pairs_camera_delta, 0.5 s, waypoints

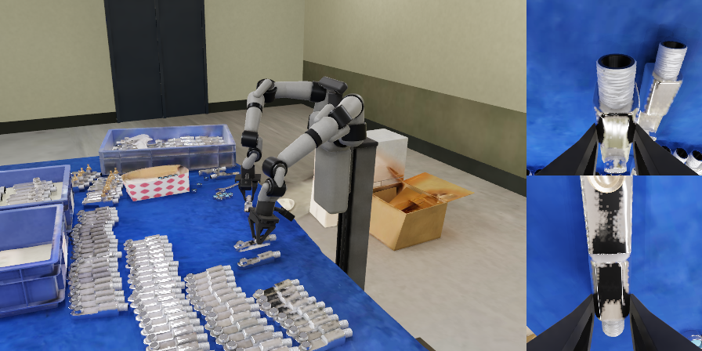R -58 89 1931, 2 94 34, -100 1 5, 28. L -18 206 1547, -22 95 23, 46 30 -83, 28. Camera 787, 0 -94 -34

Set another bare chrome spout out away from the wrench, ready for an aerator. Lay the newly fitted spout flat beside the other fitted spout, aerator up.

R: position x=-6 y=+7 z=+3 rotation rx=+0.1 ry=-0.4 rz=+1.2 grip=-28 | L: position x=-5 y=+34 z=+17 rotation rx=-0.1 ry=+0.6 rz=+0.5 grip=-28
